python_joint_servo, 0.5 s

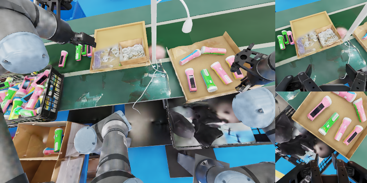R joints -65 -68 -123 -71 80 -40, 406 -314 242, 21 -11 -97, 88 -42 23, 39. L joints -45 -54 -111 -85 70 42, 377 362 411, 47 -2 -88, -1 -100 1, 88. Camera 75 -4 751, 36 23 -90, 27 -95 -14
right.servo_j([-1.136, -1.188, -2.146, -1.234, 1.388, -0.706])
right.gripper.move(0.039)
left.servo_j([-0.777, -0.938, -1.941, -1.486, 1.219, 0.725])
left.gripper.move(0.088)

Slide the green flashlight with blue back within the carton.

right.servo_j([-0.972, -1.456, -2.279, -1.033, 1.211, -1.341])
right.gripper.move(0.030)
